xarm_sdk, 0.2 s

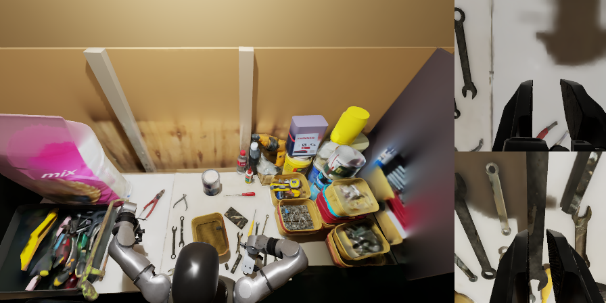R 173 -181 62, -2 0 -100, 30 96 0, 13. L 206 336 132, -18 -4 -98, -18 98 -1, 22. Camera -50 -61 1051, 66 0 -75, 3 -100 2
right.set_servo_cartesian([172.7, -181.4, 62.0, 180.0, -0.9, 162.8])
right.set_gripper_position(132)
left.set_servo_cartesian([206.1, 335.8, 131.9, -179.6, -10.4, -169.8])
left.set_gripper_position(223)

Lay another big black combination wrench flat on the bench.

right.set_servo_cartesian([170.4, -183.5, 29.9, 180.4, -0.8, 163.1])
right.set_gripper_position(3)
left.set_servo_cartesian([206.1, 335.9, 131.9, -179.6, -10.4, -169.8])
left.set_gripper_position(214)
